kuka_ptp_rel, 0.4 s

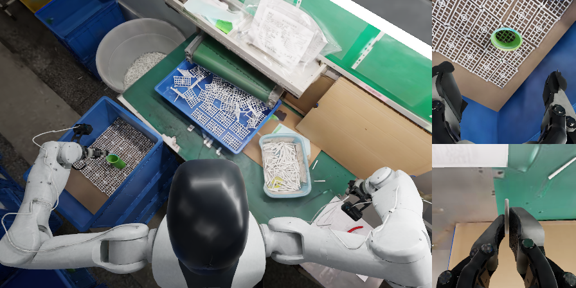R joints -72 56 29 -109 -119 -5 -46, 155 -594 122, 1 0 -100, 72 69 0, 4. L joints 70 5 -67 -96 -6 -3 -62, 385 524 95, 27 -2 -96, -8 -100 0, 91. Camera 69 -35 1124, 31 0 -95, -4 -100 -2

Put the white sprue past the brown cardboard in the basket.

R: PTP_REL {A1 -5.67, A2 2.82, A3 16.17, A4 -10.85, A5 11.64, A6 -12.86, A7 7.11}
R: GRIP(0.5)
L: GRIP(91.6)
